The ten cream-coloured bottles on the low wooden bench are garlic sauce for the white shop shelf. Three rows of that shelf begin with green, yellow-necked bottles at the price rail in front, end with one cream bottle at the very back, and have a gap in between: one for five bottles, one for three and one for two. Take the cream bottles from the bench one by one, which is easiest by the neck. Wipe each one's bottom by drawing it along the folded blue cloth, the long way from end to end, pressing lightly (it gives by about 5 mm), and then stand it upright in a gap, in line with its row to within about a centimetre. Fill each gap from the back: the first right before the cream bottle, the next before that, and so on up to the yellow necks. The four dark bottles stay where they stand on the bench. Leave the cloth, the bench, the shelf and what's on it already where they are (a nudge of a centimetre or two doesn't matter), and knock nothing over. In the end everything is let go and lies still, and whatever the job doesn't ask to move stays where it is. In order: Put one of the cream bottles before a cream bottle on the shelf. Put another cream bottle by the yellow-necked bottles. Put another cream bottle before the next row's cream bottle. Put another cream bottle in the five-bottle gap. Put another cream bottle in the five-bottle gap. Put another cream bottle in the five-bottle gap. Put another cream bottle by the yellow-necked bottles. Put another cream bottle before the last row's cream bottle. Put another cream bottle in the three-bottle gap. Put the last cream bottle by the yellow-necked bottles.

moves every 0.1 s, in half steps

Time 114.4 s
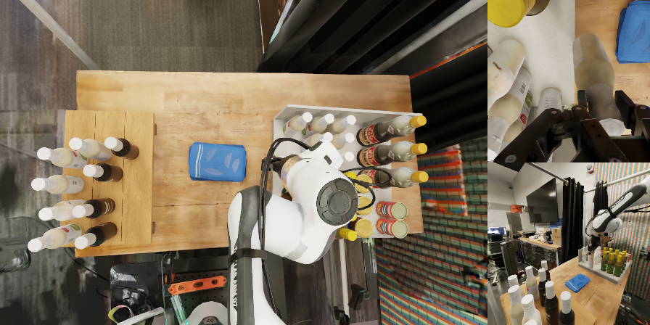C581 R550677270502597526400501505030e512572148

R577464475
R577470469
R575476465
R575484462501498507490
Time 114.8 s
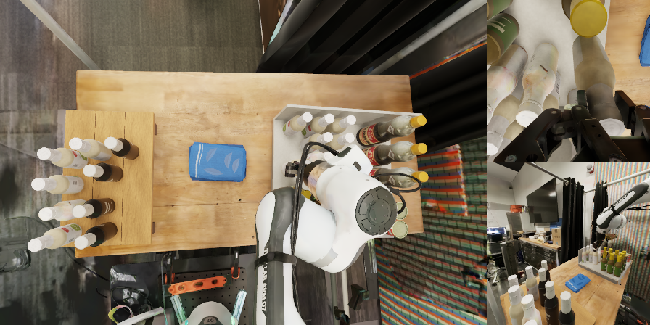C581 R564673266503597525400502504030e513572147

R574492464501498507490
R571506469501498507490
R571520478503498506490
R561534488
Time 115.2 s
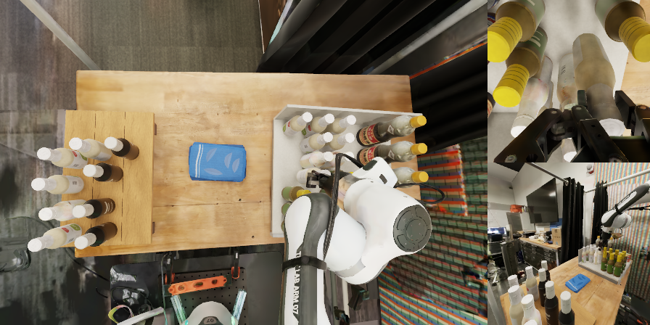C581 R576674260501597526400501503030e515572148

R554544498
R537544506
R525540511
R514526514
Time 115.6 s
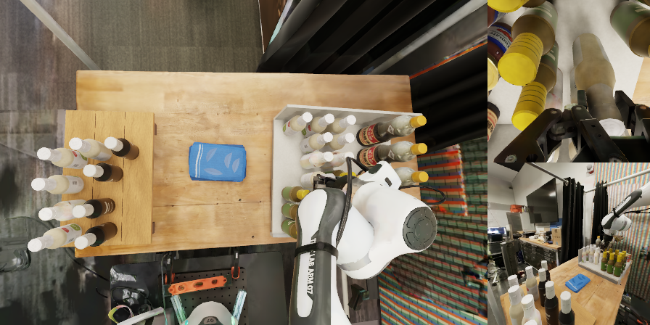C581 R581680258500597524400499502030e515573153

R511514514
R508504514506504500490
R507500513506504500490
R506498511506504500490
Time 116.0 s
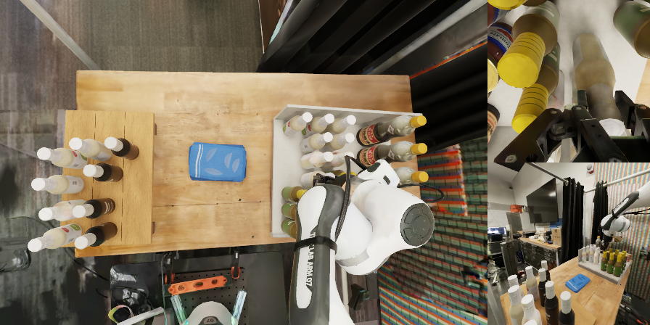C581 R581681259500597524400499502030e515574155

R504500510507504501490
R504502507506502500490
R504504504
R503504500
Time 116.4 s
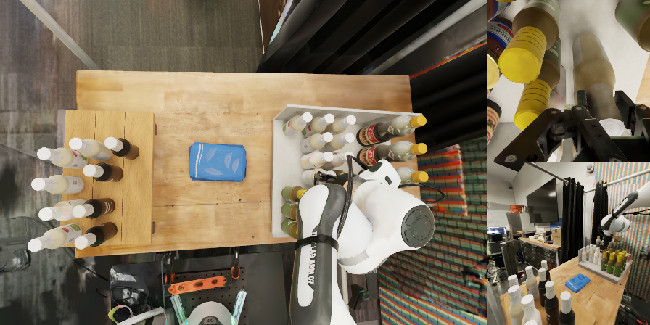C581 R582681260500597526400499503029e515574155

R501504499
R499508499
R499512499
R497512497
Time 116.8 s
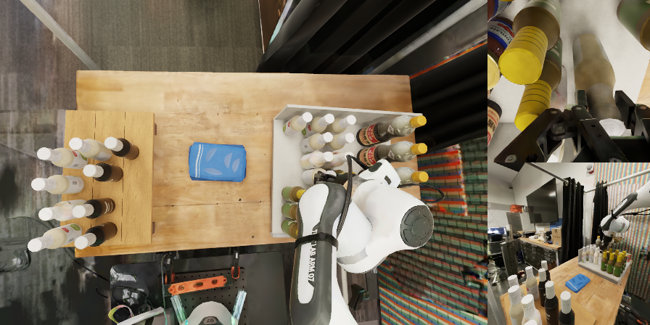C581 R582681261500596526400499503029e515574156

R497510497
R496508496500500500523
R496504496500500500523
R496502496500500500523
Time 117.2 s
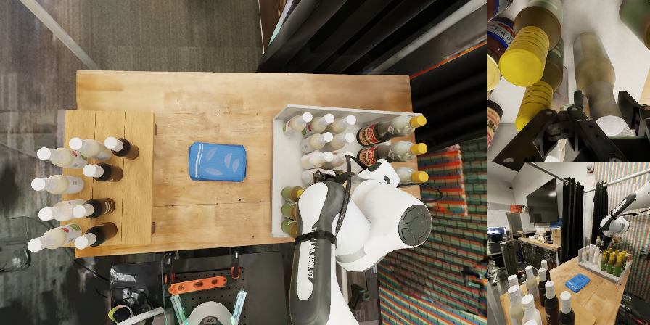C581 R583682261501596526400500503040e515574157

R494502494500500503516
R493482493500500503508
R493464493
R493442493
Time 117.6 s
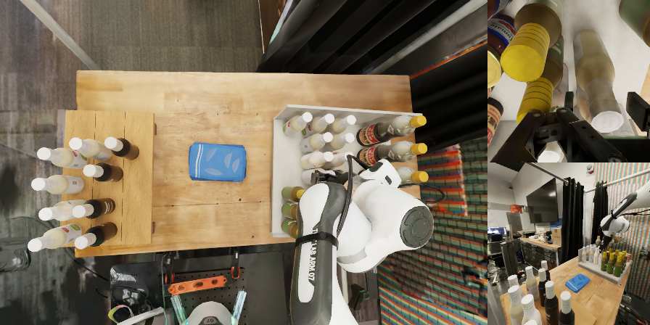C581 R583680261501596528400500503052e515574155

R494424491
R492416489
R493414487493502501500
R493440484493502501500
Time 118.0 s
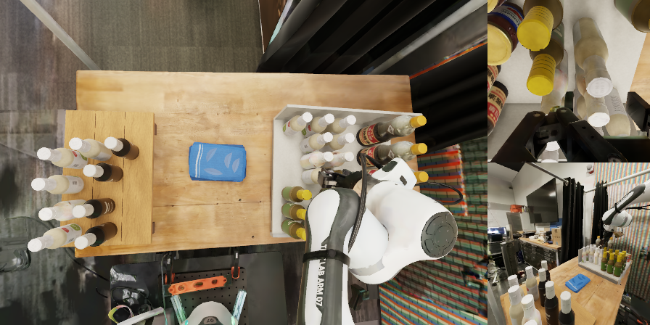C581 R583669262501595530400500502052e516573150

R492466486491502503500
R492488486491502503500
R493498487490502501500
R494500489490502501500
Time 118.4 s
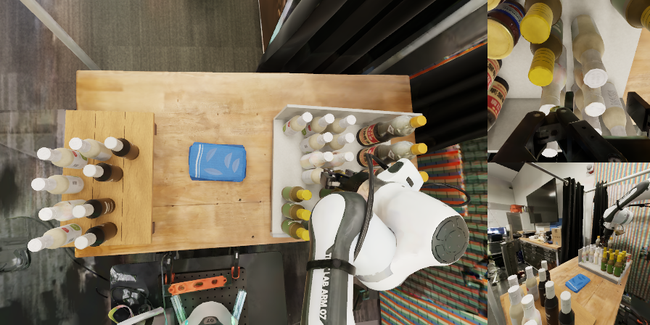C581 R583666262500595530400499502052e516573148

R494500489490502501500
R497498491492502500500
R501498496
hold
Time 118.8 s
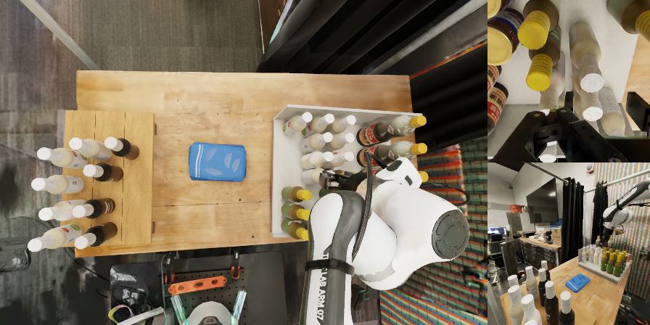C581 R582666260500596526400499503052e516573148

hold
hold
hold
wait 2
R473498524500496500500e496500507
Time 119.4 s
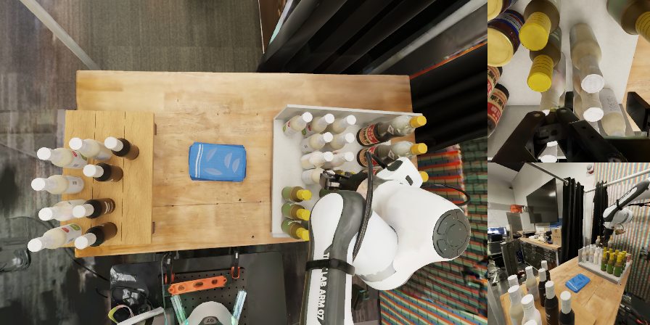C581 R582666260500597526400499503052e515573148

R395486576499486499500e486500520
R273470643500470497500e470500535
R295474626500474497500e473500532
R195468646499464496500e460502542
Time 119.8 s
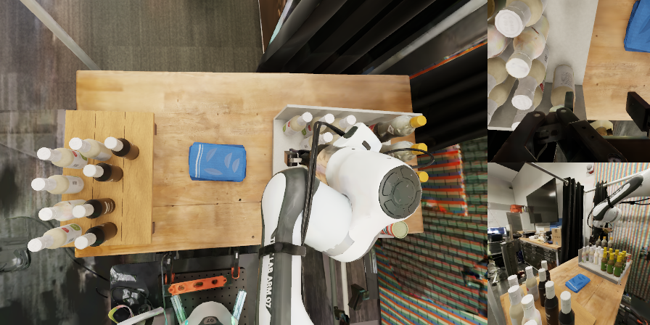C581 R554662277497597526400500490052e512573151

R290482592497474497500e473502532
R178470592499464499500e456504535
R266476559500474497500e470502524
R146466543501462499500e452504525
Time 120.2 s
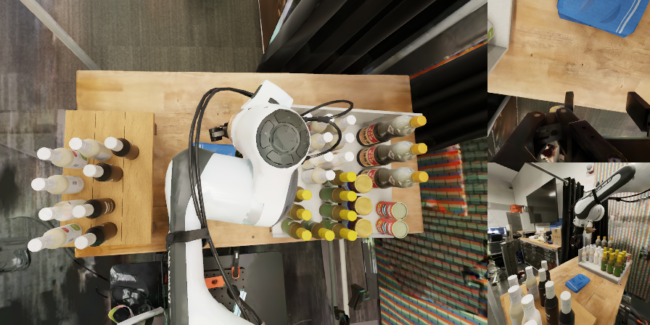C581 R516659289494597524403500476052e506573156

R244474522501472499500e466504517
R151468488500462500500e450504515
R261478483500474500500e466504511
R203474447500468500500e456504510
